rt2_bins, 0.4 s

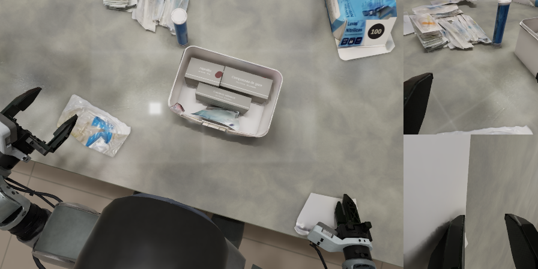R 156 -339 28, 78 16 -60, 59 12 80, 30. L 158 288 172, 91 -32 -25, -32 -95 3, 82. Camera 157 4 695, 7 2 -100, 31 -95 0

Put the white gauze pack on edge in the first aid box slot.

0 124 130 128 128 128 128 163 128 128 128 128 128 128 0
